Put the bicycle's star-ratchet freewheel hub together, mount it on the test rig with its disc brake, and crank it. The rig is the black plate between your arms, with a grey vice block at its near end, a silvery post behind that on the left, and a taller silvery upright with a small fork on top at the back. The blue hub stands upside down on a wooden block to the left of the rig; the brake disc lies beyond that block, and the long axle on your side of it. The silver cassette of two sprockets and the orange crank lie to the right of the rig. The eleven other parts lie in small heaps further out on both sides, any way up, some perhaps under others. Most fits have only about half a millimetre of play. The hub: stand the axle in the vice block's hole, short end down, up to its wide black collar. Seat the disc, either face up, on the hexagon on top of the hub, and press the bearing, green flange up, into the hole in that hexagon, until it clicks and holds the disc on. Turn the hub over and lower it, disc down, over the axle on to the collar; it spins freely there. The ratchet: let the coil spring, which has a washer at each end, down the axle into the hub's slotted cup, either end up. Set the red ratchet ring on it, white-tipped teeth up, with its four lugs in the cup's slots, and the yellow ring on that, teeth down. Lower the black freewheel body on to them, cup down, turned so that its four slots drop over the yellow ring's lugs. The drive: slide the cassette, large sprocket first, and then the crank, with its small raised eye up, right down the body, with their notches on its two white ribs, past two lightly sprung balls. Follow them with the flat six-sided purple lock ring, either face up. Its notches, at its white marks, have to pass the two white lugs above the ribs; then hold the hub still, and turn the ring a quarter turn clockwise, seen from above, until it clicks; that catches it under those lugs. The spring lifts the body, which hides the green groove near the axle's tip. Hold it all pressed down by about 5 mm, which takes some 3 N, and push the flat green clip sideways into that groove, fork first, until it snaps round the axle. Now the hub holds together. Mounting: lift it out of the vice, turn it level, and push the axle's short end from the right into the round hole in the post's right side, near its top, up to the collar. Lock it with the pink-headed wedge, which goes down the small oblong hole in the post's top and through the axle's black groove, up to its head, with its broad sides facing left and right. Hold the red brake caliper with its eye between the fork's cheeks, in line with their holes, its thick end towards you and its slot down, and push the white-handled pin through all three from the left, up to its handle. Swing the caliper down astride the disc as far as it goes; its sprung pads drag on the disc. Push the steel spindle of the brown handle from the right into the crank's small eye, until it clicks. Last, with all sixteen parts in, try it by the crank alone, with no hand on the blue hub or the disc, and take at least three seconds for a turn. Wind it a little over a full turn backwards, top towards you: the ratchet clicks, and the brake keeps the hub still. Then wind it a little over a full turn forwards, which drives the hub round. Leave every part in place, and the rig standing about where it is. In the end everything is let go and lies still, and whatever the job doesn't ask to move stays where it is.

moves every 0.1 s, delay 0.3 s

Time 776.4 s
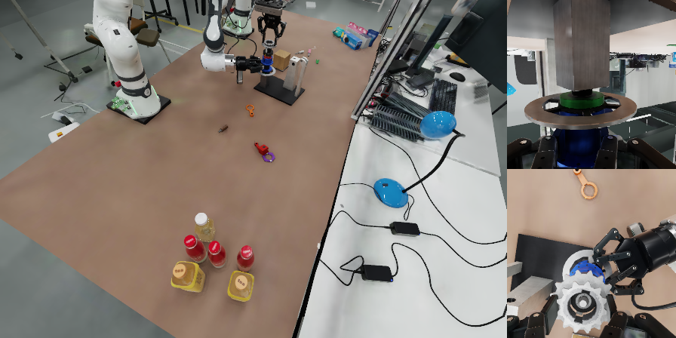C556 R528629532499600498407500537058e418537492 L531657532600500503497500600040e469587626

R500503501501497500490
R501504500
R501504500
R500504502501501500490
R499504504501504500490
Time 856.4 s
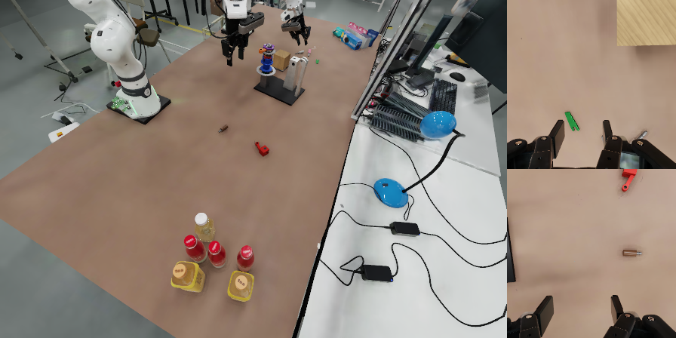C556 R488622470500600499440499420069e372520467 L591662607543590501426534557047e511527675

L537526510498492513500
L529524506499494511500
L530525506499493511500
L530526507500492513500
L529526506500492514500
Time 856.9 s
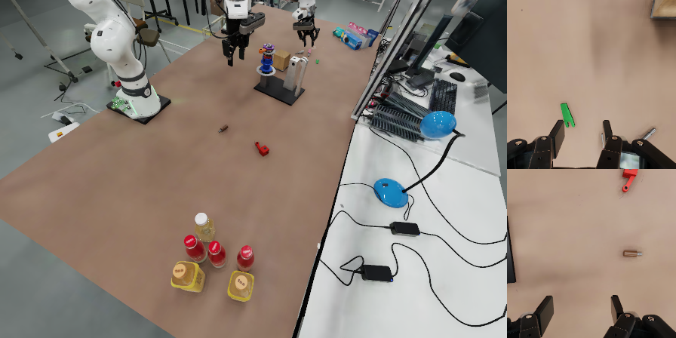C556 R488622470500600499440499420069e373520467 L604667612529596500416526547047e519530673

L531526507501491515500
L529526506501492514500
L525525504501493513500
L519523501501494512500
L511523499501495510500
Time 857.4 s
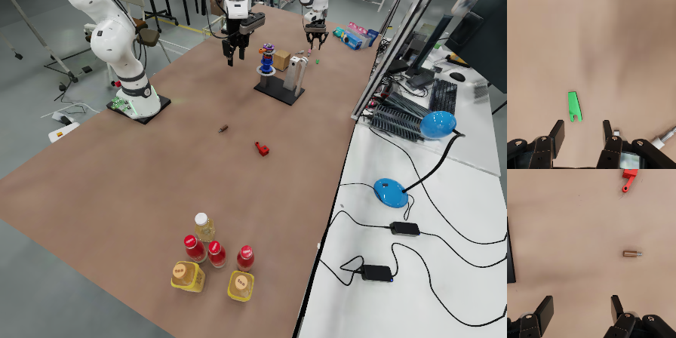C556 R488622470500600499440499420069e373520467 L617673616517599499408516536047e530536671

L505522498502497509500
L501521497502498508500
L498520498502498507500
L497518498501498507500
L497517499501498507500
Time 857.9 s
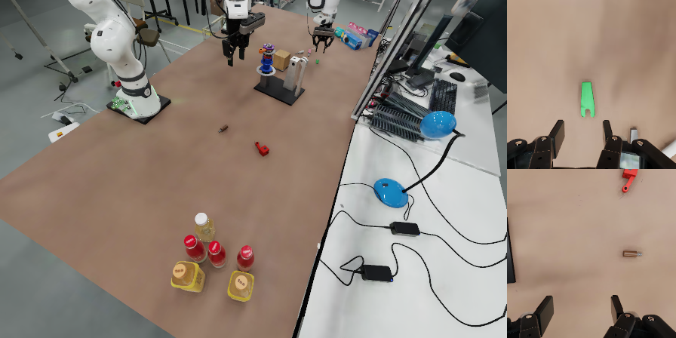C556 R488622470500600499440499420069e373520467 L626678618508600499405508529047e538543669

L497516500501499507500
L497515500501499506500
L495513499501499506500
L493510499502500505500
L491508498502500505500
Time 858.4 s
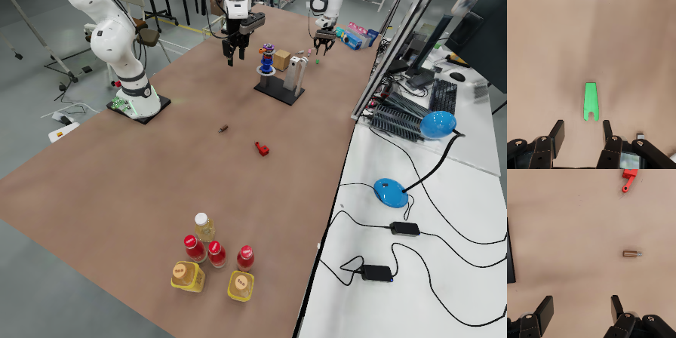C556 R488622470500600499440499420069e373520467 L628682619505600499404505527047e542547668

L491507498502500505500
L490507499502500505500
L490507499501500504500
L493506499501500503500
L496505500
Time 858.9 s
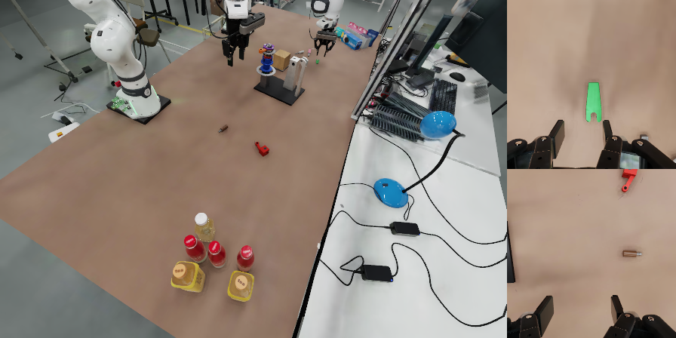C556 R488622470500600499440499420069e373520467 L629683618503600499404503526047e543548667

L498502501
hold
hold
hold
hold
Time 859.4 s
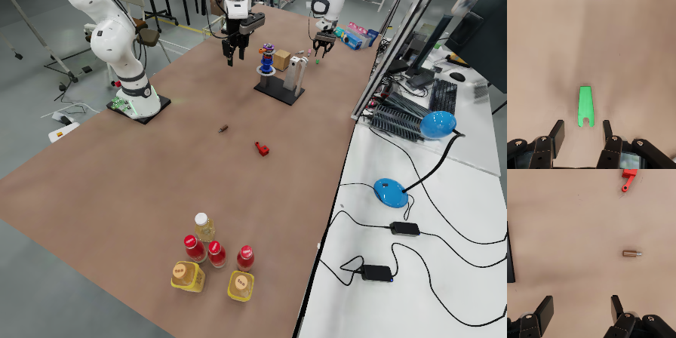C556 R488622470500600499440499420069e373520467 L627685618500600500404500527047e544549667

hold
L499506501
L499511501
L499515502
L500516501
L502515500
L504514499
L505512498
L505512498
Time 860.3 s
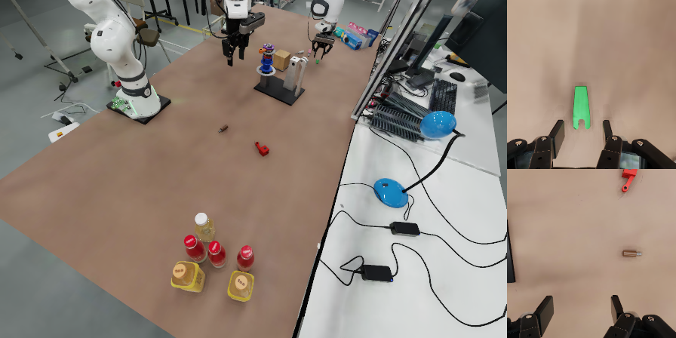C556 R488622470500600499440499420069e372520467 L625688619498600501404498527047e545550667

L505512498
L505509498
L505506498
L505504498
L505504498
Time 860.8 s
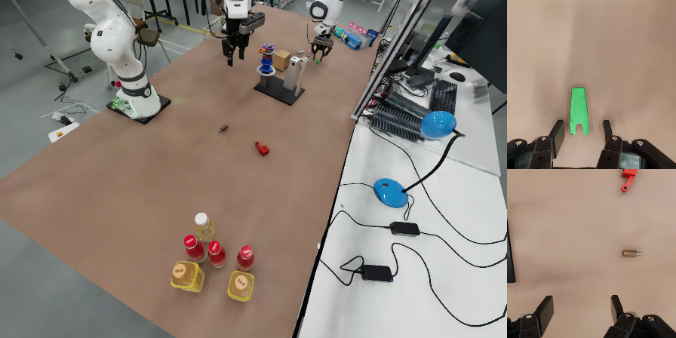C556 R488622470500600499440499420069e372520467 L625692619498600501404498527047e546552666

L503504498499499499460
L502504499500499499460
L501504500500499500460
L498505500500499500466
L497506501500500501476
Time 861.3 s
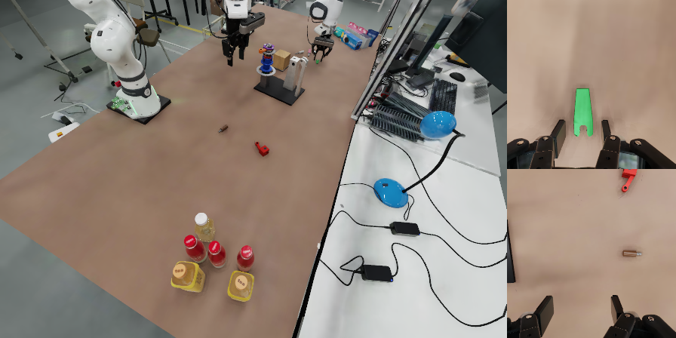C556 R488622470500600499440499420069e372520467 L627692619500600500404500526039e546553666

L496506501501500501478
L496506501501500501478
L496506501501500501478
L496506501
L496506501
L496506501
L496506501
L496506501
L496506501
L496506501
L496506501
L496506501
L496506501
L496506501
L496506501
L496506501
L496506501
L496506501
L496506501
L496506501
R497500507497494498500 L494491499501501501490
R494500515494489497500 L492476497501502501490
R493500519493486496500 L490468496501503501490
R492499522493485495495 L482460490501506501490
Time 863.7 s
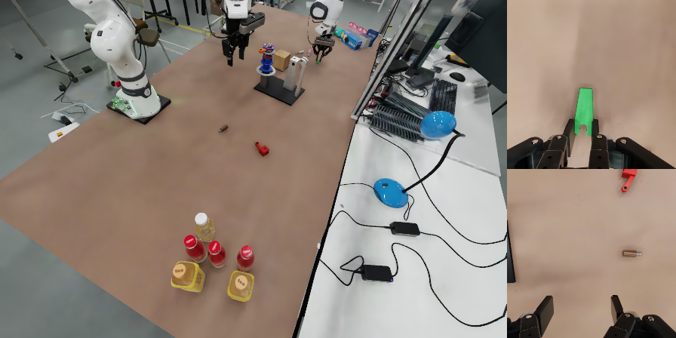C556 R488622470500600498440499420069e372520467 L628692618500600500403500526022e546552666

R493499521494484495495 L475454485501508500490
R494499520494484494500 L467453481501510500490
R496500514495486495500 L469461487502509500490
R497500514495486495500 L465463487502509500490
R497500515495484496500 L464465487502509500490
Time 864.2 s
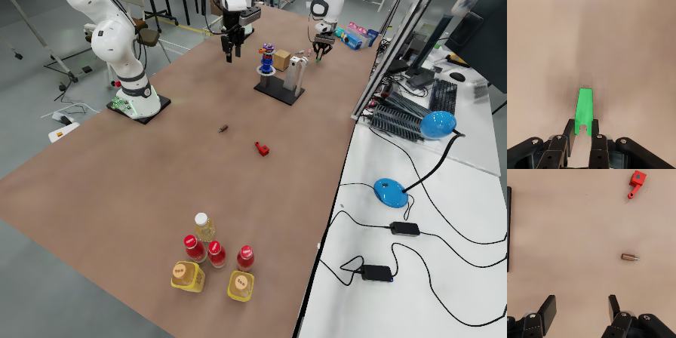C556 R485622476502599489453491412063e369520468 L625686613500600499404500530022e544550666

R496500518494483496500 L461464485502510500490
R497500516495485496500 L467468490502508500490
R497500517495485497500 L466467489502509500490
R497500517494484497500 L465466489502509500490
R498499519494483497500 L462465486502510500490
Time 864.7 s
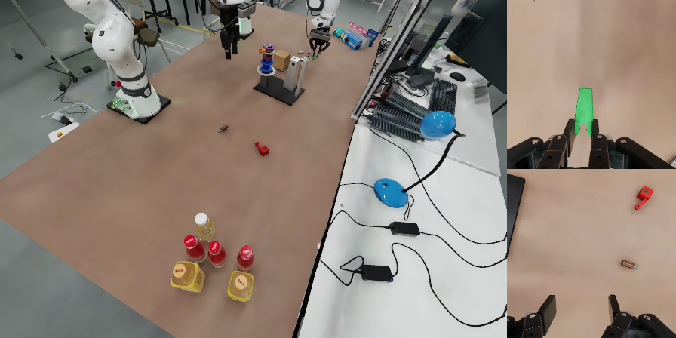C556 R483622482507598481466485407063e366520469 L615677604500600499408500540022e538544666

R499500517495486497500 L467468490502508500490
R499500518495485498500 L466467489502509499490
R500500518494484498500 L466467489502509499490
R501500520493483499500 L463465486502510499490
R501500517495486499500 L469469491502508499490
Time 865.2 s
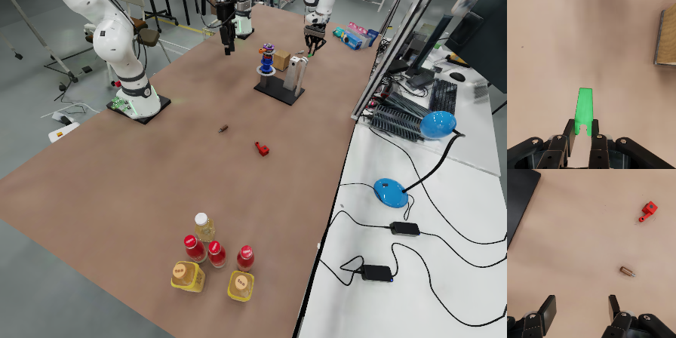C556 R481621488512596474480476405063e364520470 L604670595499600499412500548022e532540666

R502500518494485500500 L468468490502508499490
R502501519493484500500 L467468490502509499490
R503502521492483501500 L464466487502510499490
R502503519494486501500 L469470491502508499490
R504503519493486502500 L469469490502508499490
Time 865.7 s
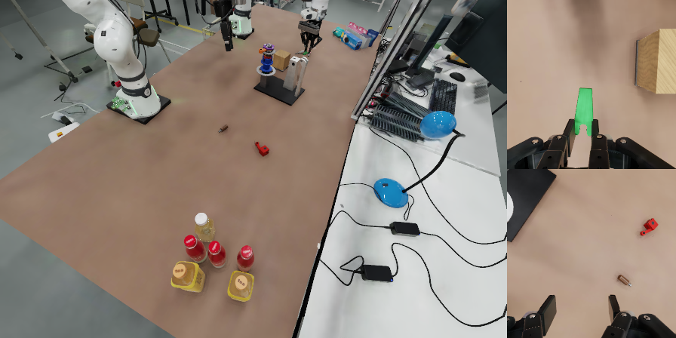C556 R481621494518593467494468406063e363520471 L594663586499600499418500557022e527537666

R505502520492486503500 L469468489502509499490
R506501522491485504500 L467466486502510499490
R506500520492487504500 L473470489502508499490
R508500521492487504500 L473469487502509499490
R509500522491487505500 L472468486502509499490
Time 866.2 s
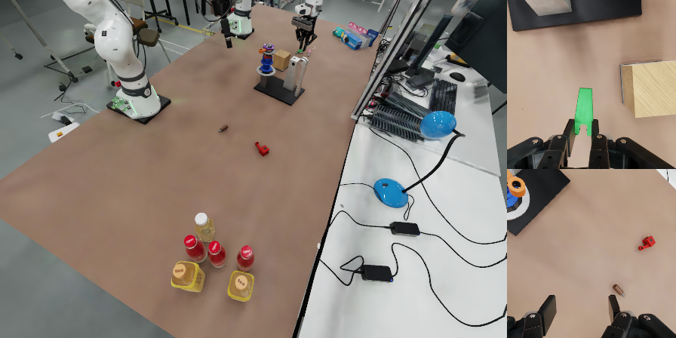C556 R480621499524589461508458410063e364520472 L583656578499600499424500565022e522535666

R510500524490486505500 L469466482502510499490
R509500522492488505500 L475469487502509498490
R510501522491488505500 L474469486502509498490
R510500522490487506500 L474468485502510498490
R511500524489486506500 L470466482502511499490
